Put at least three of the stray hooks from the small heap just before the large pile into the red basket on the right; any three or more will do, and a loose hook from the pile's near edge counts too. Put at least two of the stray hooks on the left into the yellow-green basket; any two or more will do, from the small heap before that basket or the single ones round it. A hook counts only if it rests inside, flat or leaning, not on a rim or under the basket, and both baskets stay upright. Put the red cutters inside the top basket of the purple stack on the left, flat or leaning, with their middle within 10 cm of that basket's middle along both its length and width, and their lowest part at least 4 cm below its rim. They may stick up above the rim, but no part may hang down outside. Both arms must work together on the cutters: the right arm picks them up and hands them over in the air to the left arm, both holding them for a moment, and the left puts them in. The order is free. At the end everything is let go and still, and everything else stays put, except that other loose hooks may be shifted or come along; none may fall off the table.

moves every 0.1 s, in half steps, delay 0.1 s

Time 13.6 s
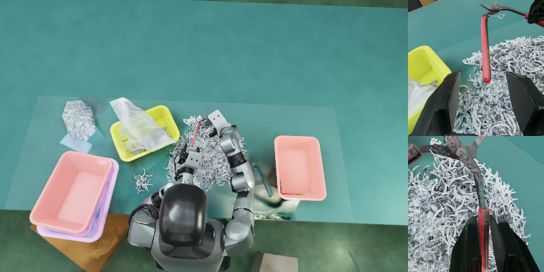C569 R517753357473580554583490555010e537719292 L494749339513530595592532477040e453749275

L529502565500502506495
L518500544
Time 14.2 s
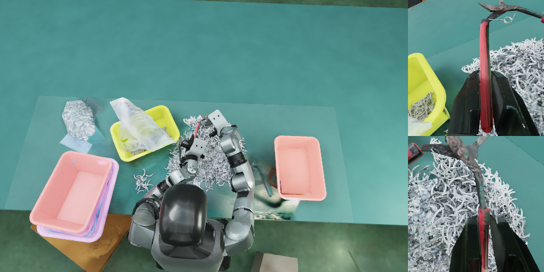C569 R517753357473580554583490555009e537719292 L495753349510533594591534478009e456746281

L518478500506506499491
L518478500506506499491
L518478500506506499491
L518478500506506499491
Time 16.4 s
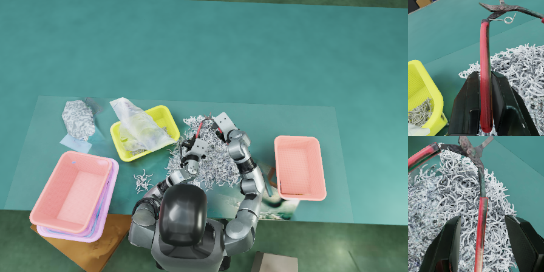C569 R521746350466576555579491560039e547720288 L496750348513530594591534477009e454746280

R491512421495466512500 L381480458498500474491
R484514424497466510500 L361470452501498470491
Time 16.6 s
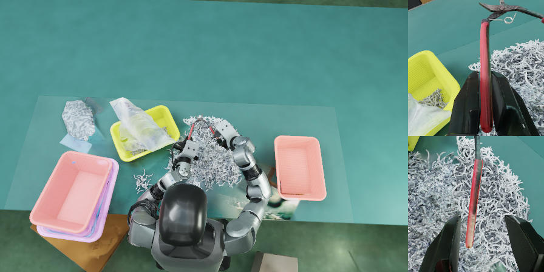C569 R521747343459576550573495568039e551723284 L486750345513531594593530478009e447747276

R484518422495466510500 L365460453503500466491
R478520426497470508500 L367454455503500468491
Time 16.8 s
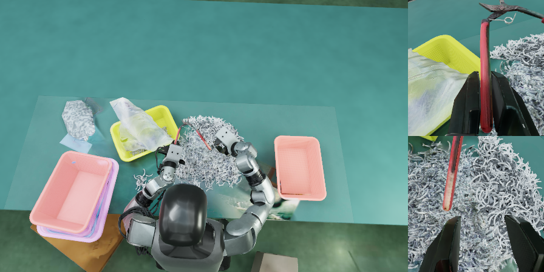C569 R519749336452576544565498576039e555725281 L473750340514532594595522478009e437747267

R474522430498472506500 L365454459502498472491e431466394
R465526433498476502500 L369448463502498480491e444456407
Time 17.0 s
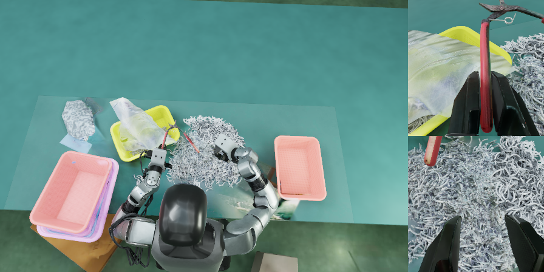C569 R516752328445575536555500583039e557727276 L458747335517532593597512478009e428744256

R463528437498478498500 L368448465501498488491
R459536436498482496506 L366444465496500502491
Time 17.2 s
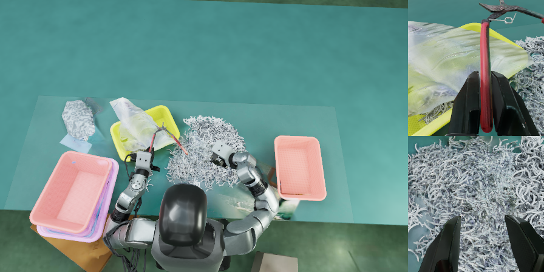C569 R513753324442575533550500587039e558729275 L450745332517532593597509479009e424741250

R459540438496484496506 L364444465491500507491
R459540438497484494506 L355442464489500515491
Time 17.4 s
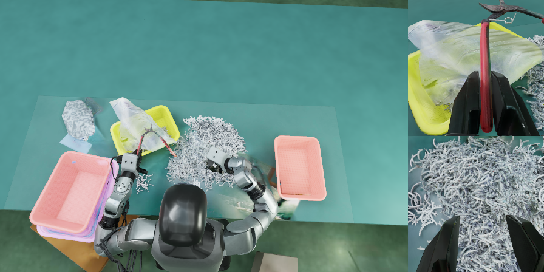C569 R508755319440575529543500590043e557731273 L439741329518534592597509478009e420735244

R459540440497484492500 L351444459486500519491
R461544439497484492500 L345440457486500529491
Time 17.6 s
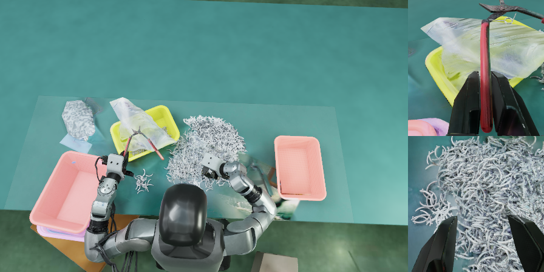C569 R503759312439576524536500593047e555733272 L425737324518541590596513475009e416727240

R461544437497486494500 L341440453485498541491
R467542443497488494500 L340438450484498553491
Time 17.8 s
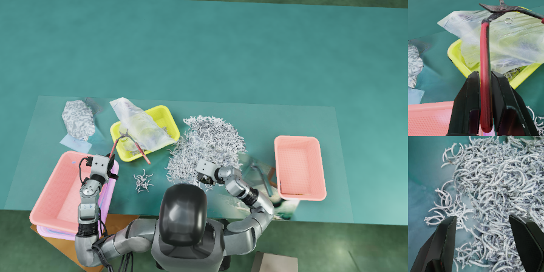C569 R498762307439577520530500595047e554735271 L413733320514548587594521473009e415720237

R468538449497488494500 L342438447485500561491
R481530462497492494505 L344440445482500567491
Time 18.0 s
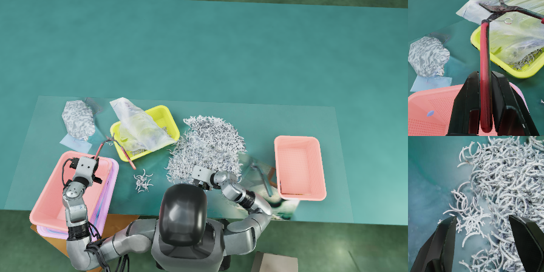C569 R495764303439577517526499597047e552737271 L400729316507554584589535470009e414715236

R488524471497496494505 L344444441480502571491
R499516484496500496500 L365482439471506564491
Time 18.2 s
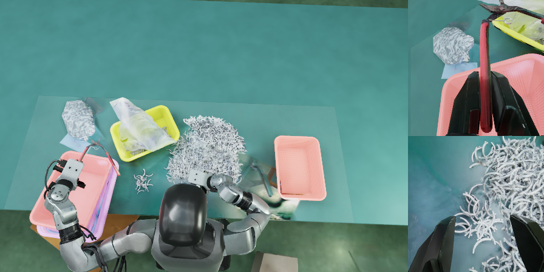C569 R493765301439578515523499597050e552737271 L391726312499558581582546468009e413711236

R505512490496502498500 L383520436463508557491
R508510497 L421562439456510543491
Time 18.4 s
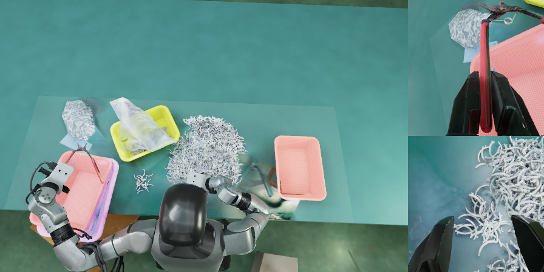C569 R492766300439578514522499598051e551738271 L377726306487565575569560459009e413708237

R508508499 L447588443451510532491
R510508499496506498500e508496499 L464590451454508522491
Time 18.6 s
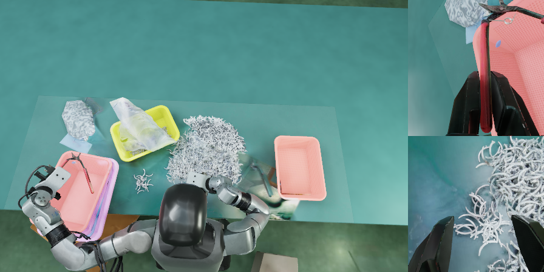C569 R492766300439578514522499598051e551737271 L373733301483574566561560449009e412707237

R510510499496506498500 L467582457458508519491
R508510495494504498500 L473558466471504514491
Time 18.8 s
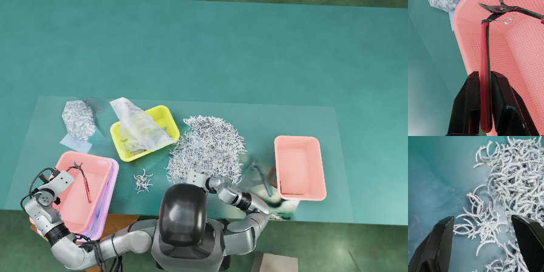C569 R492766300439578515522498597051e552737271 L371739299481579559557557441009e412707238

R508510497496504498500 L478540474479502510491
R508508499496504498500 L485518485489498507491
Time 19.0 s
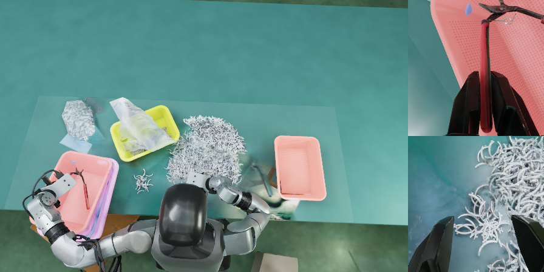C569 R492766300439578515522499597051e552737271 L370745297480583552554554435009e412707239

R508508499496504498500 L489504491494498503491
R508508499496504498500 L491496493498496502526
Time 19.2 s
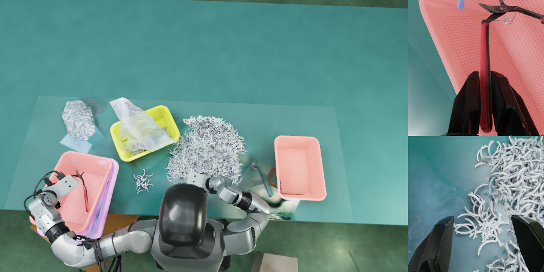C569 R492766300439578515522499597051e552737271 L369747296479584550553553433009e412707239

R508508499496504498500 L491496493498496502526
R508508497496504498500 L490496495500496502520
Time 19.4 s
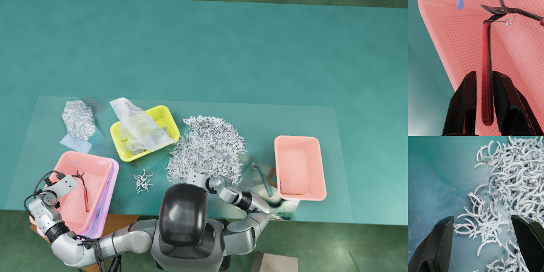C569 R492766300439578515522499597051e552737271 L369747296479584550553553433023e412707239

R508508497 L491496493
R508508499 L491496493
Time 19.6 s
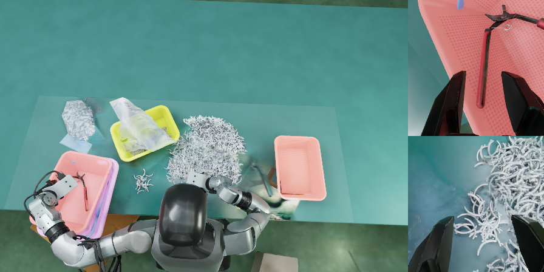C569 R492766300440578515522499597051e552737271 L369747296479584550552553433034e412707239

R508508499 L491494493
R506508499 L491494493
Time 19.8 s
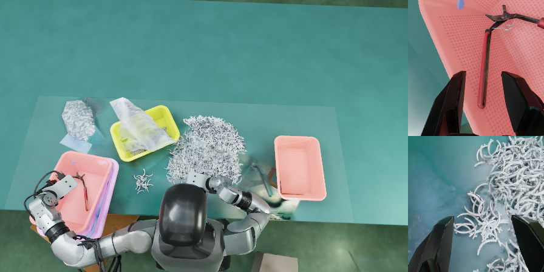C569 R493767300440578515523499597051e552737271 L369747296479584550552553433034e412707239

R506506497 L507476485504498494500
R506506497 L524458476511498489500
R506506497 L567436492524496472500
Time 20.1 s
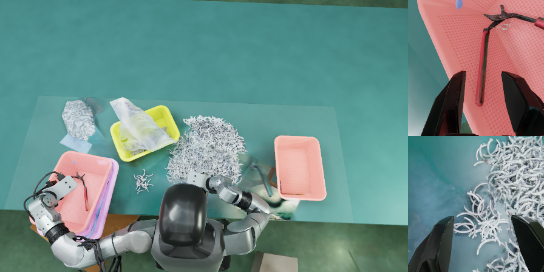C569 R493767300440579515523499597051e552737271 L371745293481584551554552434034e413707236

R506506497 L601424516536494459500
R506506497 L627438541534492455500
